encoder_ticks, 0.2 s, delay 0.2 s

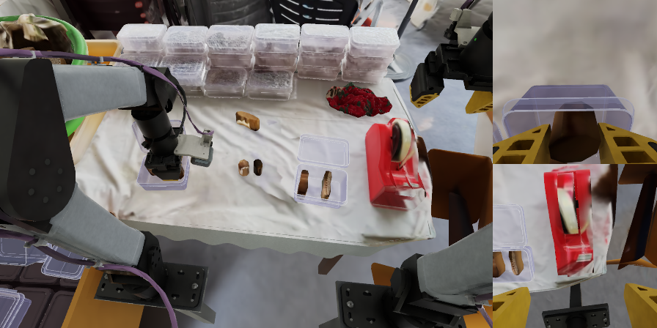R joints -8 90 98 -90 0 -1, 286 -270 233, 14 -2 -99, -12 -99 0, 68. L joints 1 87 51 -54 0 85, 241 236 46, 1 0 -100, -99 -11 -1, 30. Camera -83 7 548, 57 11 -82, 11 -99 -5
1955,3074,3160,1029,2048,2034,68,2062,3035,2633,1430,2048,3016,30

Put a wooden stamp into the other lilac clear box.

1955,3074,3160,1029,2048,2034,70,2056,2990,2635,1409,2043,3011,45
